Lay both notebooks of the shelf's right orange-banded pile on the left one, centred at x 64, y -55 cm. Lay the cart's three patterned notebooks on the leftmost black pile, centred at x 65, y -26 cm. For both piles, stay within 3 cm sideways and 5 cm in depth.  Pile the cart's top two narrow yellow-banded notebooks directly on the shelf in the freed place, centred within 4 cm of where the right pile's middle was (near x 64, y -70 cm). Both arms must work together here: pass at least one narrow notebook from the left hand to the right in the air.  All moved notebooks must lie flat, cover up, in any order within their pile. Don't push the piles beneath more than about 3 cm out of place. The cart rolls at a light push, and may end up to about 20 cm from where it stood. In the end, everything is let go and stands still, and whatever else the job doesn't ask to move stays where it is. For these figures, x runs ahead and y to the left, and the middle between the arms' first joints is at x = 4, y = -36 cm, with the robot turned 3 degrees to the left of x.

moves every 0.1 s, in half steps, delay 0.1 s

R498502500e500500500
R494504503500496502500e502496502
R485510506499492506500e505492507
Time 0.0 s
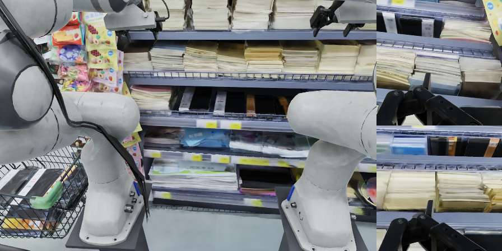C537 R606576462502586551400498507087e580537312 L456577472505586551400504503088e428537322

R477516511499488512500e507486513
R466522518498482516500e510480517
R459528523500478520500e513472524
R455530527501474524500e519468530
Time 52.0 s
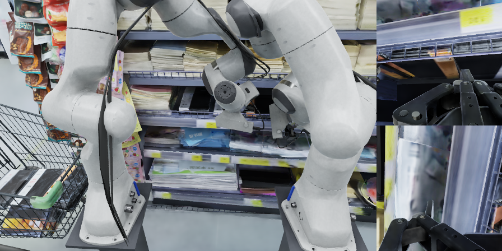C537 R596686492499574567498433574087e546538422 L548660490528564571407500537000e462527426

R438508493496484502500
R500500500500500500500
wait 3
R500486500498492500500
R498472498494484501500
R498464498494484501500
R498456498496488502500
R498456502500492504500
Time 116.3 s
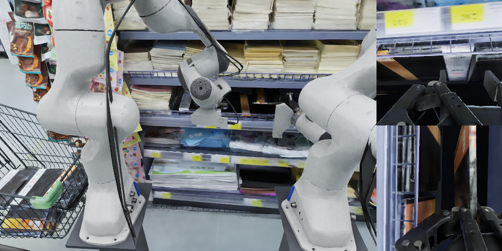C537 R589657502480516597500401516008e636537408 L518660497516566574403498523053e451522423

R498508504 L493494491503498494500
R498508504 L493494493
R500506504 L495496495
R500506504 L496496500
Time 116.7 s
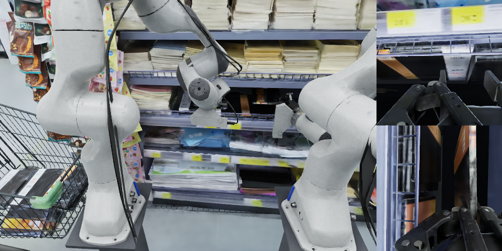C537 R588657502480516597500401516008e636537408 L517660496517565574402500522053e450522423

R502504504
R502502504
R502502504
hold
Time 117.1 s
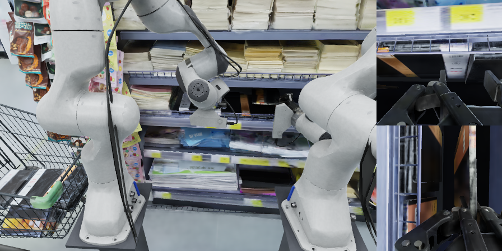C537 R588658502480516597501401517008e636537408 L517659496517564575402500522053e450521422

hold
hold
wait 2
L521504525504500500508
L539506549508498499508
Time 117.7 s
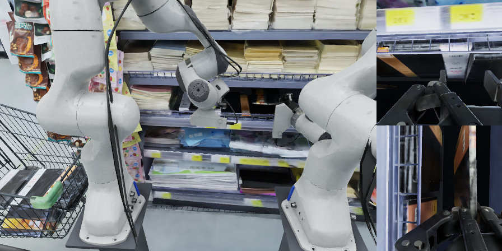C537 R588658502480516597501401517008e637538409 L517659496517564575402500521054e450521422

L558508567512498497506
L556516555508500499500
L561526560506500499509
L562532568508500501509
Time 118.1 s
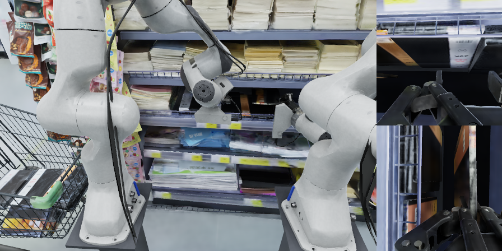C537 R588658502480516597501401517008e637538409 L521657503516559579402501520061e451523425

L567532578510498501507
L559544581508500503500e520576585
L547556578505500505500e516580583
L532560568504500504500
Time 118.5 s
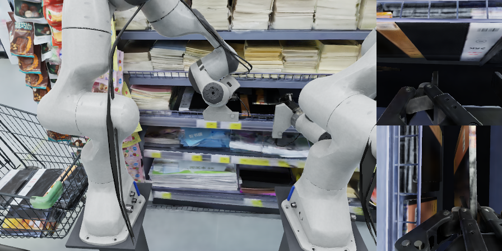C537 R588658502480516597501401517008e637538409 L529657512517553583402502518070e454530433

L523564557
L515560546501502506500
L512552536501502506500
L509548525499502506500
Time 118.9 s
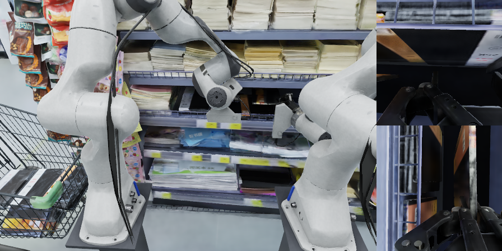C537 R588658502480516597501401517008e637538409 L532663519516551584402503518070e455537440

L508542517499502506500
L507540513499502506500
L505538513499502506500e499534528
L505536511499502506500e499534528
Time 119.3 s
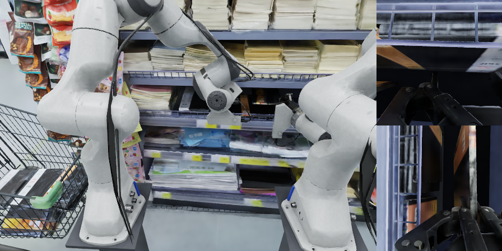C537 R588658502480516597501401517008e637538409 L532667520516551584402502518070e455540443

L505536511
L505534509
L505528509
L505524509
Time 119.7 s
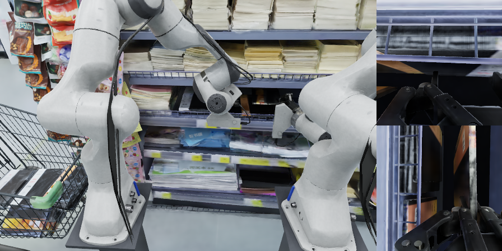C537 R588658502480516597501401517008e637538409 L532669521517551585402502518070e455542445

L505520509
L505518509
L505516509
L503516508
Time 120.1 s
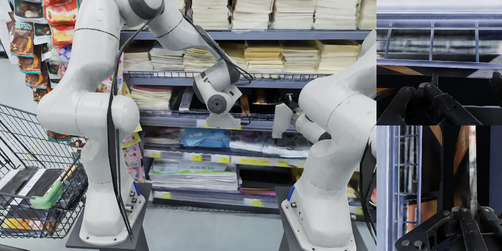C537 R588658502480516597501401517008e637538409 L533670521517551585402502518070e455543445

L503516506
L501514506
L500510502
L498510500
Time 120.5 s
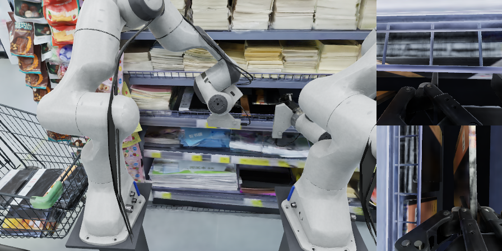C537 R588658502480516597501401517008e637538408 L533671522516551585402500519070e455544446

L498510496
L498510496
L498510496
L498510496
L498510496
L498510496
L498510496
L498510496
L500512496
L500516496
L507516495
L513518493
L513518493
L517518492
L521518490
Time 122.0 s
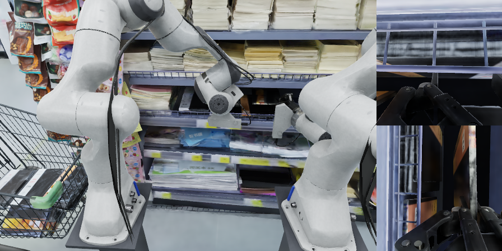C537 R588658502480516597500401517008e637538408 L534671523516550585402500519070e455545447

L521518490e505520511
L518518488e505518511
L514518488
L507518489
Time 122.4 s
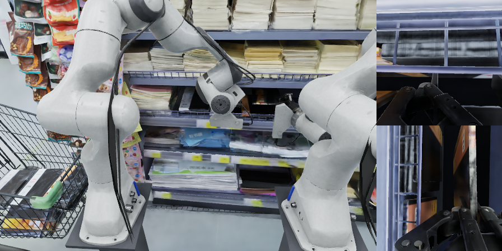C537 R588658502480516597500401517008e637538408 L536671523516550585402500519070e455546448

L505518489
L505518489
L505518489
L505518489
L503518488
L503518488
L503518488
L503518488
L503518488
L503518488
L498496482496500504500
L491474475497502506500
L480464449493506511500
L469452426488510517500
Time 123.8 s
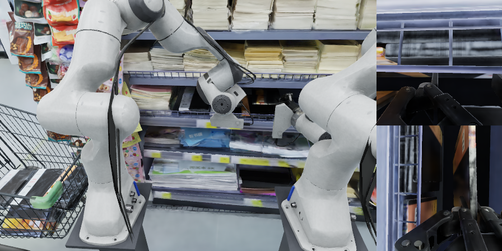C537 R588658502480516597500401517008e637538408 L536671523516550585402499519070e455547448

L462446417488510517500
L450436410489514521500
L445430407491516525500
L445434417493514525500
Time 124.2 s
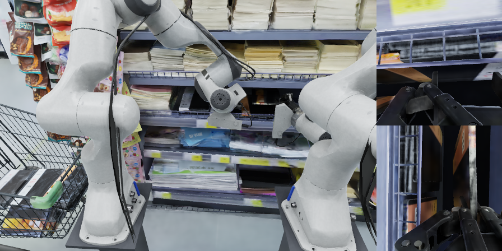C537 R588658502480516597500401517008e637538408 L534669513516558580403493525070e453540444

L444440429494520530500
L443446437496524534500
L442456447498528538500
L441464457497530542500
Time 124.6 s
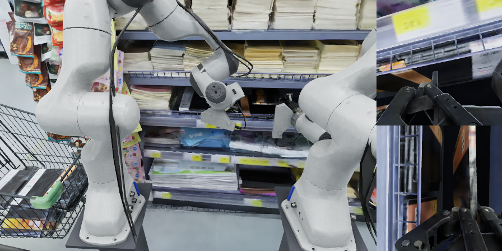C537 R588658502480516597500401517008e637538408 L531665504516563576407484534070e451532437

L442468463499532542500
L444472465497534542500
L443472467497534542500
L445472467497534542500
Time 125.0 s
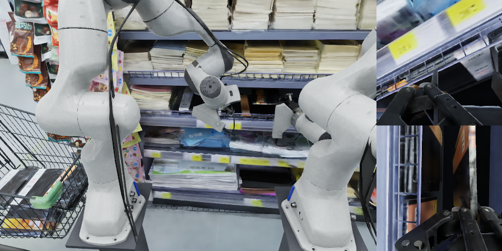C537 R588658502480516597500401517008e637538408 L525664499516569570421466551070e450528432

L445470467499532542505
L446470465499532542505
L448472466499534542500
L449474468499534542500
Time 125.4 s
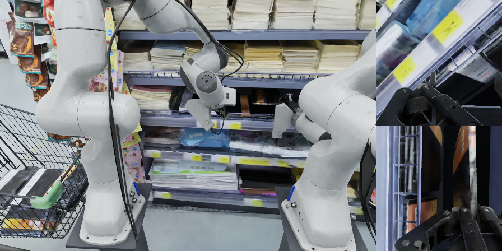C537 R588658502480516597500401517008e637538408 L521664496514574566437455563076e449525429

L452482476499536542500
L454490484499536540500
L459500493499538538500
L462508501498538536500
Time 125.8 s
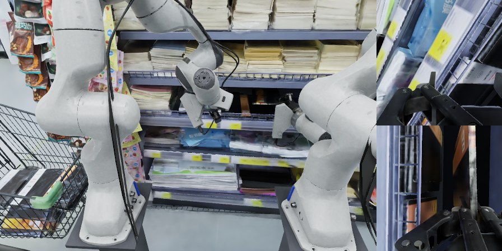C537 R588658502480516597500401517008e637538408 L516665493510578562464445575075e448524427

L472504499499528526500
L478510501497526524500
L484510502497524522500
L487512505498524520500
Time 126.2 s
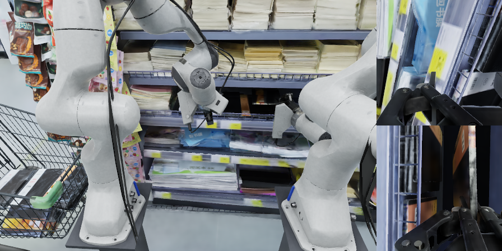C537 R588658502480516597500401517008e637538408 L511668494508579560482442579075e448524428

L493506505498518514500
L495504505499516512500
L495502505499516512500
L495502505499516512500
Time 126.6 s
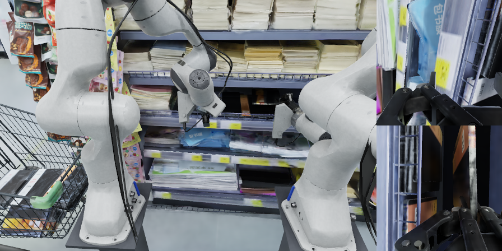C537 R588658502480516597500401517008e637538408 L509671495507581559497442581075e448526430

L495502507499518512500
L495502507499516512500
L497498506499512508500
L500494502499508506500
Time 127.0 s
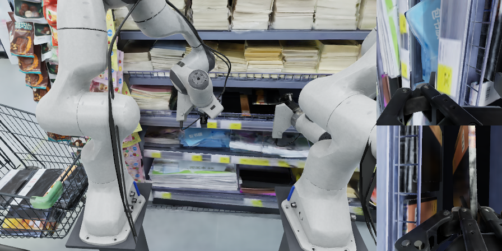C537 R588658502480516597500401517008e637538408 L508673496507582557506442581075e448527432

L502490500
L502486500
L502484500
L500484500
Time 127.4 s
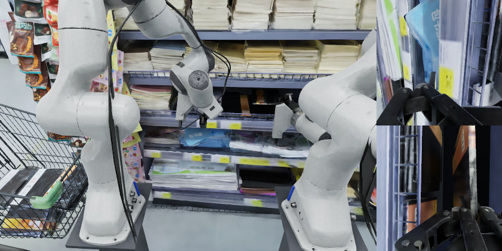C537 R588658502480516597501401517008e637538408 L508674496507582557510443582075e448528433

L500484500
L498484500
L496484500
L496486500
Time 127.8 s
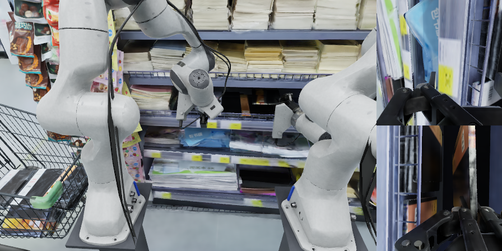C537 R588658502480516597501401517008e637538408 L509674496507582556510443582075e449528432

L494492497
L493498495
L493502493
L493504493
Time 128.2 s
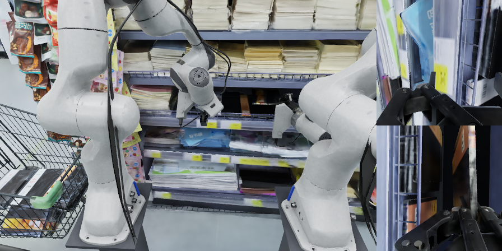C537 R588658502480516597501401517008e637538408 L509672497507582557510443581075e449527431

L496504496
hold
hold
hold
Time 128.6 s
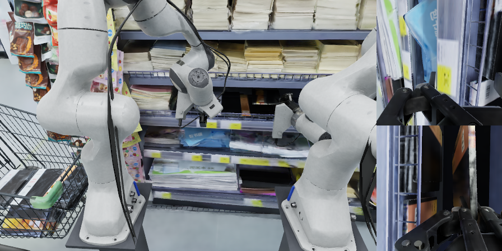C537 R588658502480516597501401517008e637538408 L508673496507582557510443582075e449527431

hold
L501512506
L501524512
L501524512
L503532512
L507538513
L509536513
L512536516
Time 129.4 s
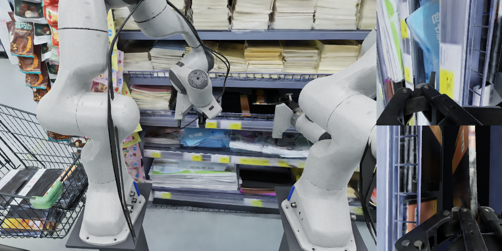C537 R588658502480516597501401517008e637538408 L507674496506582556511443582075e449527432

L512536516
L514532516
L514534516503498494500
L514534514503498494500
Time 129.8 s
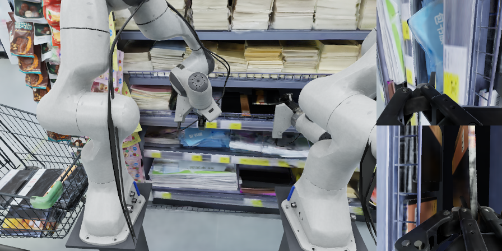C537 R588658502480516597501401517008e637538408 L507677496505583556512444582075e449529434

L514534514503498494500
L514528514
L514522514
L514518514
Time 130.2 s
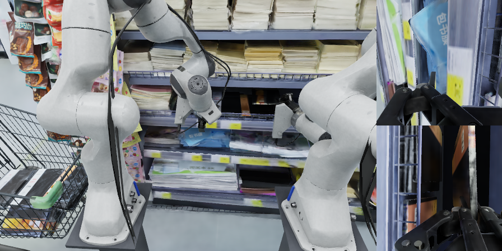C537 R588658502480516597501401517008e637538408 L507679496506582556511443582075e449530435

L514516514
L514516514
L513516512
L511512507
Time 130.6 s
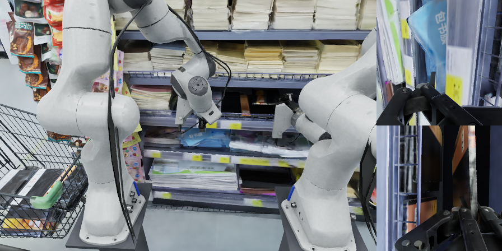C537 R588658502480516597501401517008e637538408 L507680497506582557510443581075e450532437

L508506503
L506500501
L502496498
L502494498
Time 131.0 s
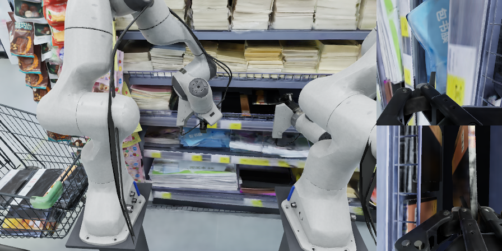C537 R588658502480516597501401517008e637538408 L508682498507582557509443581075e450534438

L500494498
L498494498
L496494498
L496496500
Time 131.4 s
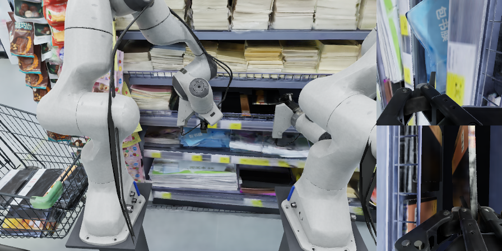C537 R588658502480516597501401517008e637538408 L509682498507582557509443581075e450534438

L496496500
L496496500
L496496498
L500496498
L506496497
L513496495
L517496496
L519498496
L518498498
L520498498
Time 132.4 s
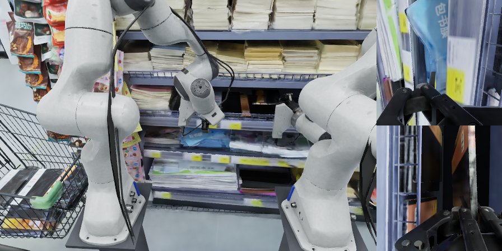C537 R588658502480516597501401517008e637538408 L511682497508581558510442581075e451533438

L524498499
L526500499
L528500499
L522502501
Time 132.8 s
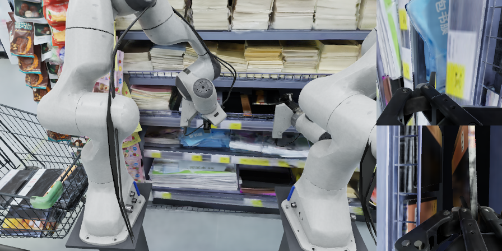C537 R588658502480516597501401517008e637538408 L513681497507581558509442581075e452533438

L516504500
L512504501
L510506501
L510506501
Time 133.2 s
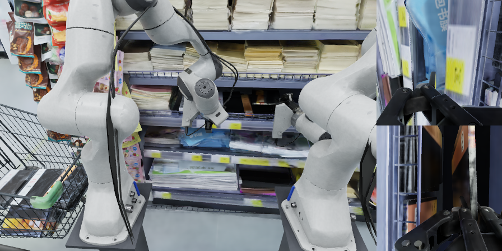C537 R588658502480516597501401517008e637538408 L514681497507581558509441581075e452533438

L510506501
L508506503
L508506503
L506506501
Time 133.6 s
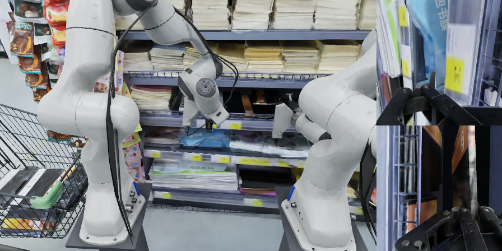C537 R588658502480516597501401517008e637538408 L514681497507581558509442581075e453533438

L506506501
L504506498
L502506498
L500504498
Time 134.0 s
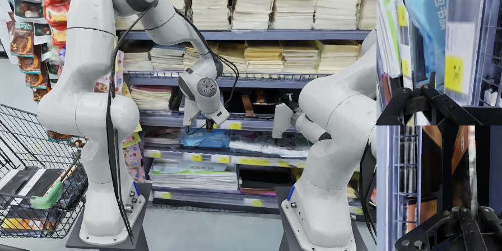C537 R588658502480516597501401517008e637538408 L515681497507582557510442581075e453534438

hold
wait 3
R494500503 L492498501
R487500509500498500491 L488498501
R482500512 L486482498
